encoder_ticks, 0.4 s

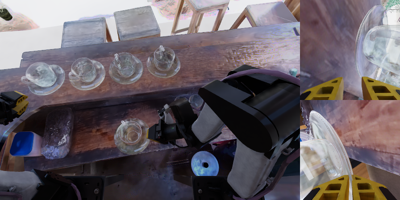R joints 30 119 21 38 -45 51, 177 -3 89, -4 79 -61, -16 -61 -78, 2. L joints 57 109 55 -25 50 -12, 287 446 183, 71 -32 -62, 56 -28 78, 20. Camera 57 -1 708, 40 -1 -92, 0 -100 1
2391,3397,2288,2485,1540,2631,2,2693,3284,2668,1762,2621,1909,20

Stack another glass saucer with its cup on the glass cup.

2443,3506,2328,2679,1610,2685,0,2693,3307,2687,1766,2656,1893,20
